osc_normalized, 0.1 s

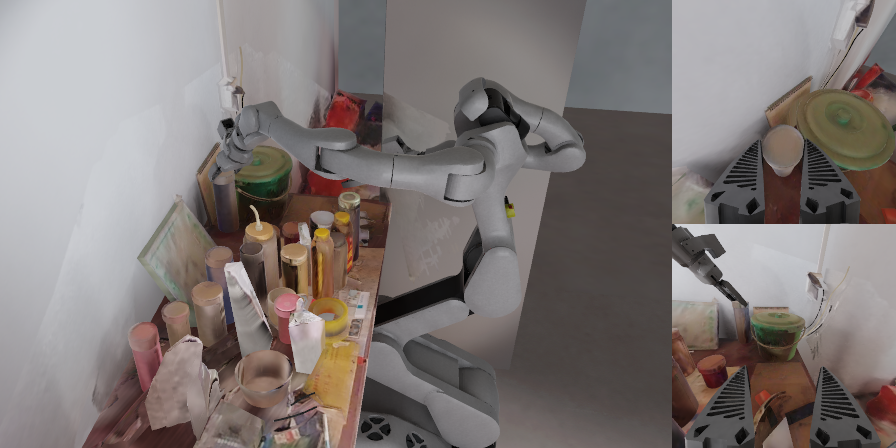R 350 -317 179, 92 -17 -36, -16 -98 7, 119. L 725 -164 234, 45 -49 -74, -73 -68 0, 73. Camera 124 1501 1234, 12 -82 -56, -99 -15 0

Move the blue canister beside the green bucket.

[0.000, 0.000, 0.000, 0.000, 0.000, 0.000, -0.98, 0.020, -0.006, -0.032, 0.000, 0.000, 0.000, -0.13]
